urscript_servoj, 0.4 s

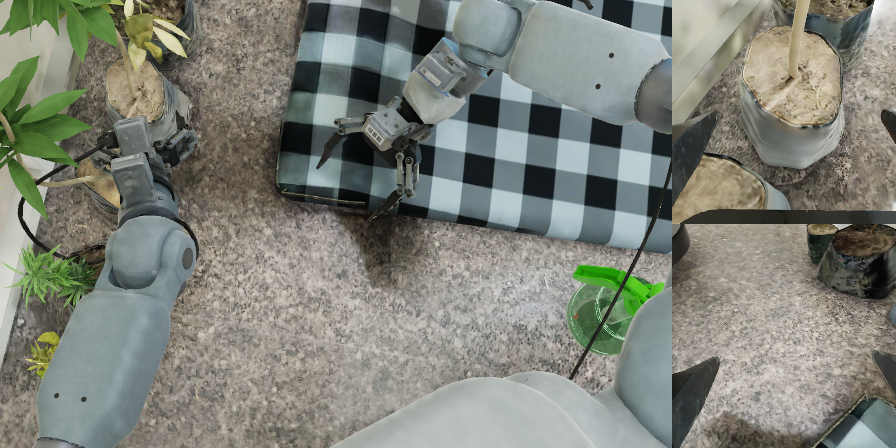R joints -16 43 -52 60 37 30 -68, 379 -146 191, -22 82 -53, 96 26 0, 99. L joints 37 -69 28 -69 -50 11 -27, 625 51 135, 79 -18 -58, -23 -97 0, 101. Camera 115 4 1329, 20 -10 -97, -47 -88 0
servoj([-0.2862, 0.7515, -0.9083, 1.0509, 0.6463, 0.5309, -1.1938]) # right
rq_move(7) # right
servoj([0.6410, -1.2082, 0.4925, -1.1987, -0.8814, 0.1970, -0.4676]) # left
rq_move(2) # left

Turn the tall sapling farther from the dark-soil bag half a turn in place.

rq_move(6) # right
servoj([0.6361, -1.1867, 0.5040, -1.1855, -0.8764, 0.1844, -0.4150]) # left
rq_move(0) # left
